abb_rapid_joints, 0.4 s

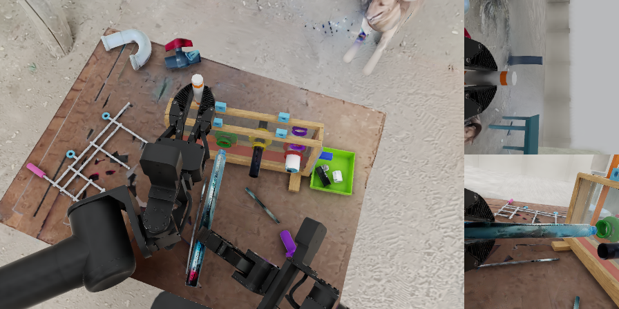R joints -5 -37 51 -116 -99 22 -17, 272 105 97, 26 86 -44, 9 -47 -88, 22. L joints 7 38 -33 -129 24 7 57, 469 198 259, 98 19 -3, 19 -98 0, 18. Camera 151 5 845, 37 15 -92, 37 -93 0
T_ROB_R: MoveAbsJ [-5.4,-37.3,50.6,-115.7,-98.9,21.7,-16.7], vmax, fine, tool0;
T_ROB_R: g_MoveTo 21.8;
T_ROB_L: MoveAbsJ [7.0,37.5,-33.0,-129.0,23.8,7.0,57.0], vmax, fine, tool0;
T_ROB_L: g_MoveTo 18.1;

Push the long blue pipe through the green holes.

T_ROB_R: MoveAbsJ [-5.3,-37.0,50.4,-115.4,-99.1,21.4,-16.3], vmax, fine, tool0;
T_ROB_R: g_MoveTo 0.0;
T_ROB_L: g_MoveTo 0.0;
